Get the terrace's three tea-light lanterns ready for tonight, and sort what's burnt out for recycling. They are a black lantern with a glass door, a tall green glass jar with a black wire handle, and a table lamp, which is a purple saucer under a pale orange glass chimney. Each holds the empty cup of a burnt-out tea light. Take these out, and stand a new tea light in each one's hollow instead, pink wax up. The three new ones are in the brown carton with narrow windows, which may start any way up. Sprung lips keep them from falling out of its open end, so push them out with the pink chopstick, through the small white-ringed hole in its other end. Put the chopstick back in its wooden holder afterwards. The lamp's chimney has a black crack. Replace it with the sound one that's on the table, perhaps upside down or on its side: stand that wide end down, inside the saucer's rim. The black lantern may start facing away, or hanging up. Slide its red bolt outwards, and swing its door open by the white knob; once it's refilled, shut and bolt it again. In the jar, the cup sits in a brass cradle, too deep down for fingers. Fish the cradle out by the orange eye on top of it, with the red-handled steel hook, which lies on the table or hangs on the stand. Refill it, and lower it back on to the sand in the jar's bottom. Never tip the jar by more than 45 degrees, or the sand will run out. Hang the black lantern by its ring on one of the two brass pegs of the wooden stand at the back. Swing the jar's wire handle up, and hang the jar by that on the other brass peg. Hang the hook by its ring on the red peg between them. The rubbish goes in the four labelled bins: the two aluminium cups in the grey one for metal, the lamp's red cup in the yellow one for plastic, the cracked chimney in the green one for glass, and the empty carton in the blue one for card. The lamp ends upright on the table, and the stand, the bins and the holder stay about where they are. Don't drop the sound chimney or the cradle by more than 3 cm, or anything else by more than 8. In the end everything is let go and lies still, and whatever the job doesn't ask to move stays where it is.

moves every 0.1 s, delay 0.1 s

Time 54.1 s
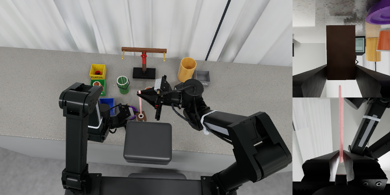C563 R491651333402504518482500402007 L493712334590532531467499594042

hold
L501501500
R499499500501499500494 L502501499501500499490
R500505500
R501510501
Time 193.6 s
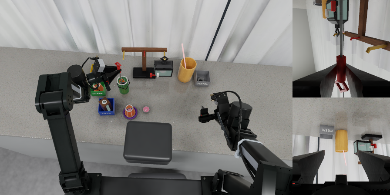C563 R568686338485564576402501480072 L469677381590501543457500590015

L501470500
L501471500
L501471499
L501482500
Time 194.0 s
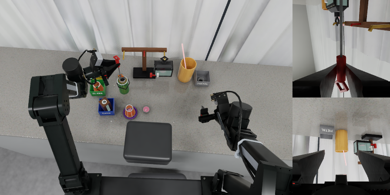C563 R568686338485564576402501480072 L469666380590501543457500590015

L501492500
hold
L501498500
L501498500
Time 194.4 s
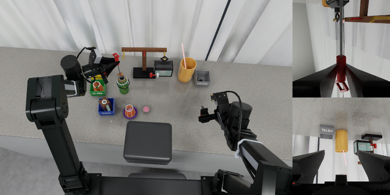C563 R568686338485564576402501480072 L469663380590501543457500590015

L501498500
L501498500
L500498500
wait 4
L512492497500502500490
L525485494500505500490
L525486494500505500490
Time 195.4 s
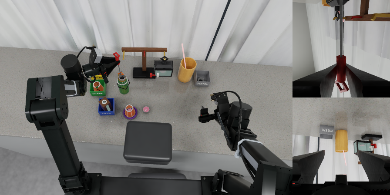C563 R568686338485564576402501480072 L472661380591501542458500591015

L527491493500506500490
L530493493499506500490
L526494494500505500490
L528498494500506500490
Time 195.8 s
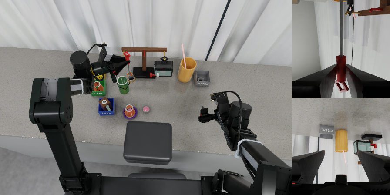C563 R568686338485564576402501480072 L483658377594501534466501594015

L530503494500506500490
L525505495500505500490
R488507507501496501500 L519516496500504500490
R476514513503491502500 L513524499501502499490
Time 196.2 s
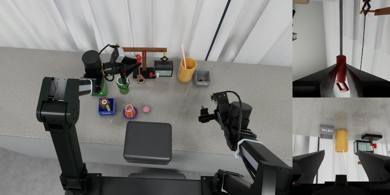C563 R567687338484564576402501479072 L494659374596501527473501596015

R475515514503491502500 L512526499500502499490
R474512516505490502500 L510526498
R471513517505489502500 L509527498501502500490
R470513518506489503500 L508529499
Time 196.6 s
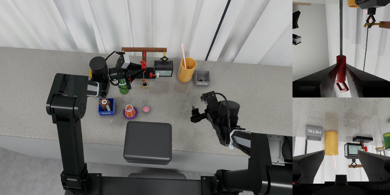C563 R558694342474562574406499467072 L498669373597501524476501597015

R470513519506489503484 L509529499501502500490
R469513519506489503484 L509528499
R469513518505489503491 L508528499501502500490
R469514517505488503500 L507526499
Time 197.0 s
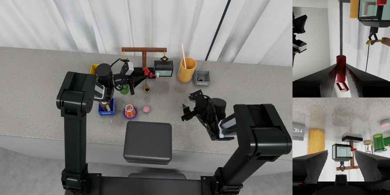C563 R546701349462557573411499454057 L501680372598501522478501598015

R469515517505488503500 L505524499
R470516515504488503500 L505523499501501500490
R470516515504488502500 L503518500
R469517514504488502500 L501513500
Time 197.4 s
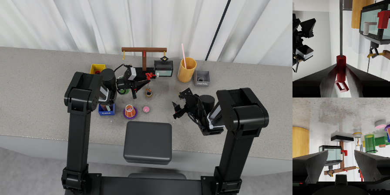C563 R535707355449552569419498442057 L503689372598501521479501598015

R469517513504488502500 L500510500
R469518513504488502500 L500510500
R471518513504488502500 L499510500
R474517510503489502500 L499509500
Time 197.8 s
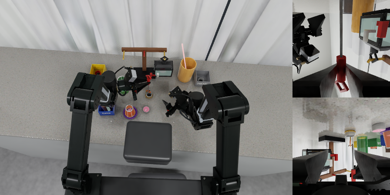C563 R524713361438547563428499431057 L504692372598501521479501598015

R481513506502492501500 L499507500
R484511504501493501500 L499505500
R486510504501494501500 L499503500
R488511502500494500500 L499504499
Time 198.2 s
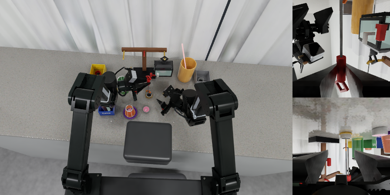C563 R516717365432543559435500424057 L504694372598501521479500598015

R490510501500495500500 L499504499
R491510500500496500500 L500503499
R492509499499496500500
R493508499499496500500
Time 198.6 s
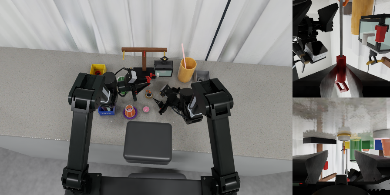C563 R513719367429542556438501421057 L503694372598501521479500598015

R494508499500497500500
R493510498499497500500
R495508498
R497505498
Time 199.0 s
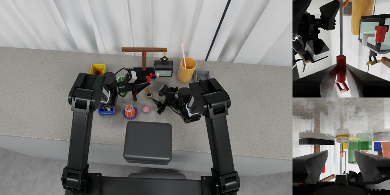C563 R511721368427542554441501420057 L503695372598501521479500598015

R499506497
R499506496
R499506496
R500505496
